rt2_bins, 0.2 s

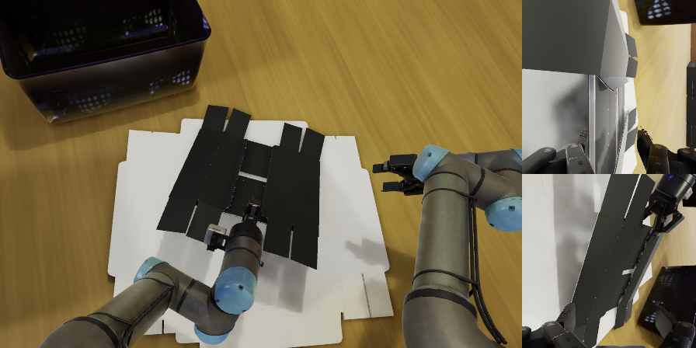R 538 -471 270, 23 74 -64, 18 61 77, 85. L 508 -171 159, 78 -24 -57, 55 -17 82, 52. Camera 136 -5 1114, 43 -18 -88, -8 -98 16

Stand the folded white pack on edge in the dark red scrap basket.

0 128 128 128 128 128 128 8 130 128 133 128 128 128 107
